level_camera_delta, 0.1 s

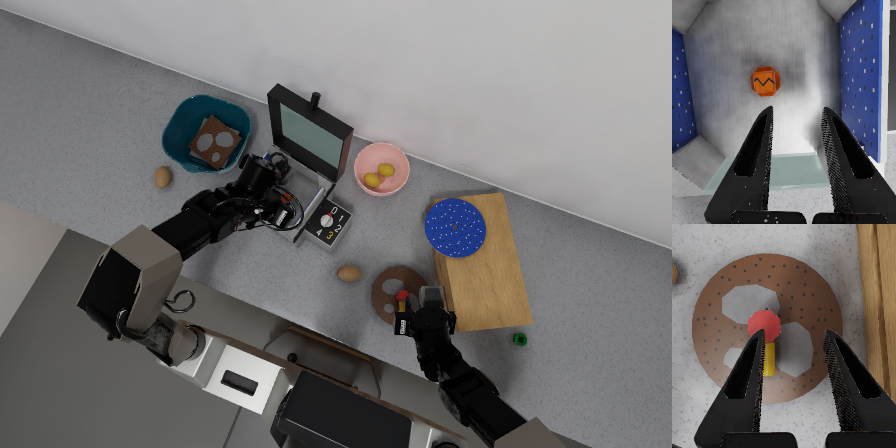R 184 792 15, 0 77 63, 100 0 1, 39. L -124 754 243, 32 87 39, 78 0 -62, 32. Camera 907, 0 97 24, 100 0 0

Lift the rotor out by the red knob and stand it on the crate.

R493501493500500500501 L490512509499496501499
